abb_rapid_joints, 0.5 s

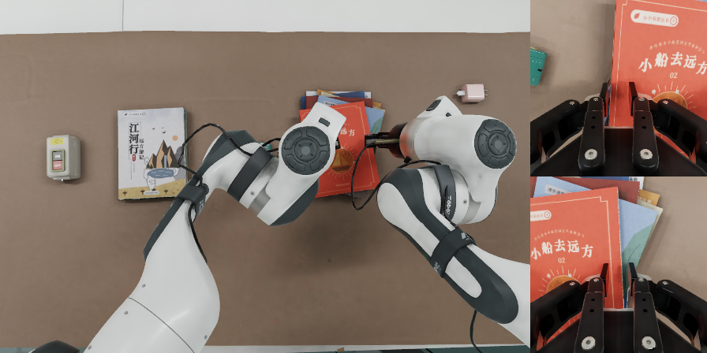R joints 7 15 4 -120 12 151 -1, 630 -256 63, 25 18 -95, 8 -98 -17, 26. L joints -46 39 1 -79 0 133 -53, 605 -99 60, 18 -15 -97, 20 -96 18, 26. Camera 455 11 861, 11 0 -99, -1 -100 0
T_ROB_R: MoveAbsJ [7.0,15.0,4.1,-120.0,12.1,151.1,-1.0], vmax, fine, tool0;
T_ROB_R: g_MoveTo 25.9;
T_ROB_L: MoveAbsJ [-45.5,39.4,1.4,-79.2,-0.4,133.1,-53.5], vmax, fine, tool0;
T_ROB_L: g_MoveTo 25.9;

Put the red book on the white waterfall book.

T_ROB_R: MoveAbsJ [7.8,15.5,3.5,-119.6,11.8,151.1,0.5], vmax, fine, tool0;
T_ROB_R: g_MoveTo 26.2;
T_ROB_L: MoveAbsJ [-47.0,39.7,2.9,-78.7,1.7,132.9,-56.2], vmax, fine, tool0;
T_ROB_L: g_MoveTo 26.2;
